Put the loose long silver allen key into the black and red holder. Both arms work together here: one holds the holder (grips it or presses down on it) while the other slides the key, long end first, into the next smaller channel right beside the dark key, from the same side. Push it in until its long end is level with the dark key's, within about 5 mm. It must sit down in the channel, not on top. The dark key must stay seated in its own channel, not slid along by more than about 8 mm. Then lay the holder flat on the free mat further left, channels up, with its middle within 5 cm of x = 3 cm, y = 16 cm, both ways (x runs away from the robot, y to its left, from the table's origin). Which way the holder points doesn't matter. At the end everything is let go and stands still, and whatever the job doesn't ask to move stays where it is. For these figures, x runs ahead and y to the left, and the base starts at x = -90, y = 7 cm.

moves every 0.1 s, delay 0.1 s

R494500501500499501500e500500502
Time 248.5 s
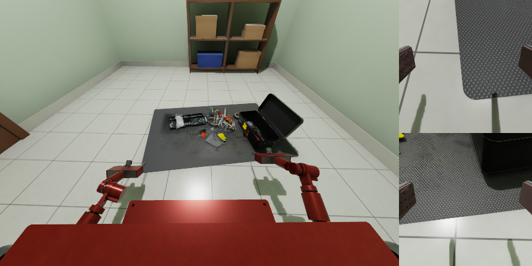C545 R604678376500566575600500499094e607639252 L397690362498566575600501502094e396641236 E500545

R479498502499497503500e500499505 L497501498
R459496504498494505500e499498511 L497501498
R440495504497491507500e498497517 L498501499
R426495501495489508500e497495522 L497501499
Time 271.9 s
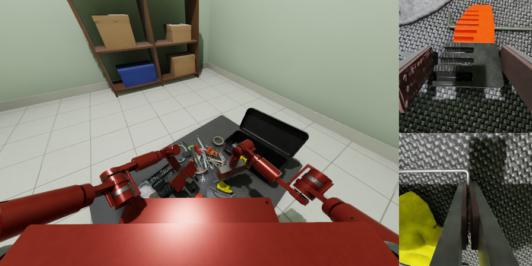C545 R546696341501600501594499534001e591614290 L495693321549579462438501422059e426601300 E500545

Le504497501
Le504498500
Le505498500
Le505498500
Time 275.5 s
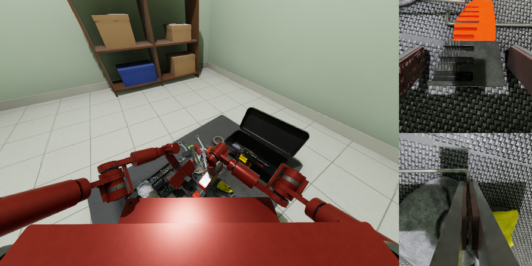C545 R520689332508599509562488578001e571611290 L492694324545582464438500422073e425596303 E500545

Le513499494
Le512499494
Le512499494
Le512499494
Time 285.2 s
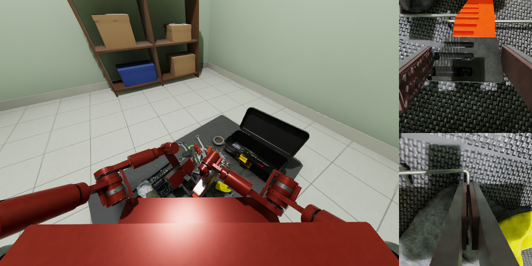C545 R515693327512598514562482576001e565613284 L491690324544582464438499422059e421601301 E500545

R497501496499500500499
R497500496
hold
hold
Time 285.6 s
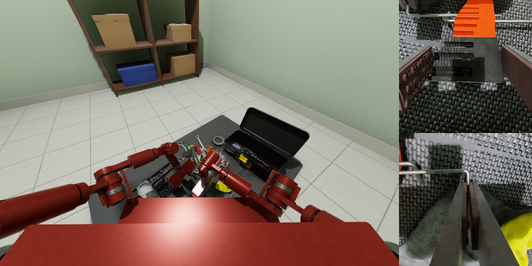C545 R513692325511599513562483577001e564613284 L491690324544582464438499422059e421601301 E500545

hold
hold
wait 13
R499500499499500501499
R498500497
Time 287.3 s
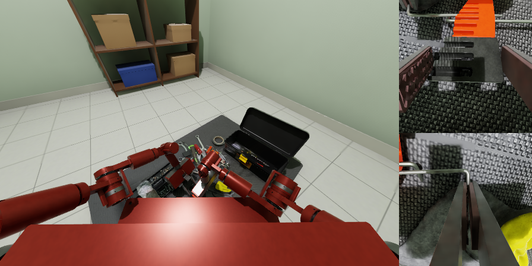C545 R513692325511599512562484577001e564613284 L491690324544582464438499422059e421601301 E500545

R498500496
R498500497499500501499
R498500497
R498500497
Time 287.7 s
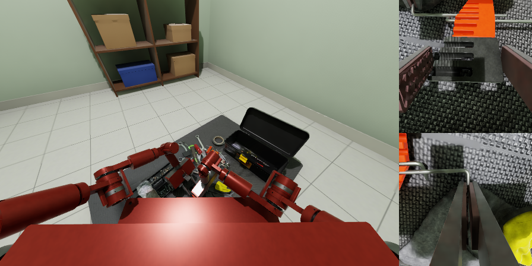C545 R513692324510599511563485576001e564613284 L491690324544582464438499422059e421601301 E500545

R497500497
R496500496499500501499
R496500496
R497500496499501501499
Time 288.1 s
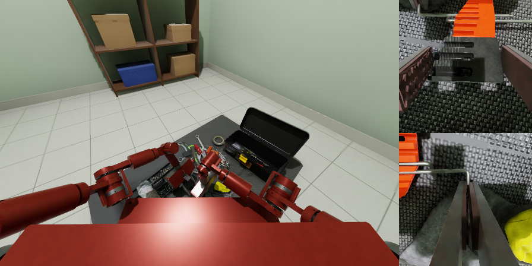C545 R511692323509599510563486577001e564613283 L492690324544582464438499422059e421601301 E500545

R497500496
R497500497499500501499
R497500496
R497500496499500501499
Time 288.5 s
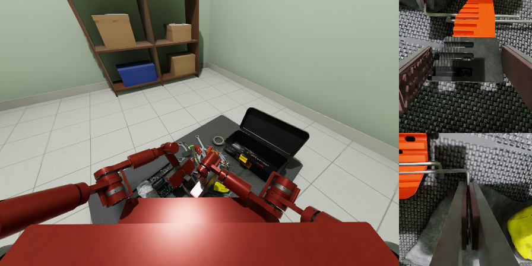C545 R511692321509599509563487576001e563613283 L492690324544582464438499422059e421601301 E500545

R497500496
R496500496498500501499
R496500496
R496500497
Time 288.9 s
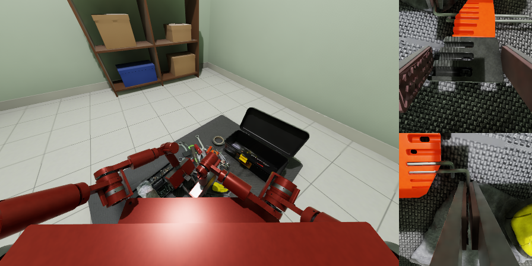C545 R509692320507599508564489576001e563614282 L492690324544582464438499422059e421601301 E500545

R497501497499500501499
R497500496
R497500496
R497501497499500501499
